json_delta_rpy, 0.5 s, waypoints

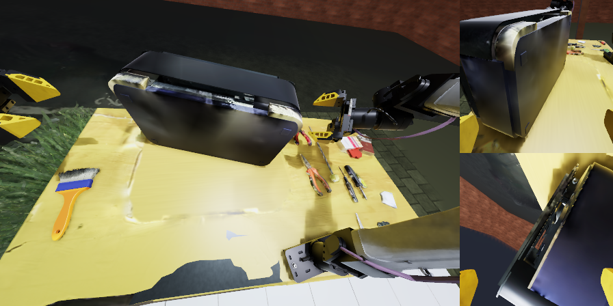R 360 -489 187, 57 68 -47, -81 34 -48, 94. L 440 188 226, 1 -100 -10, -100 -2 5, 94. Camera 134 -117 454, 47 -22 -86, -24 -96 12

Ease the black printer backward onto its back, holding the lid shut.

{"right": {"position": {"x": 0.0, "y": -0.2, "z": -0.4}, "rotation": {"roll": 0.0, "pitch": -0.6, "yaw": 0.2}}, "left": {"position": {"x": 1.9, "y": 7.8, "z": 6.0}, "rotation": {"roll": -0.1, "pitch": -1.4, "yaw": -0.3}, "grip": 1.00}}
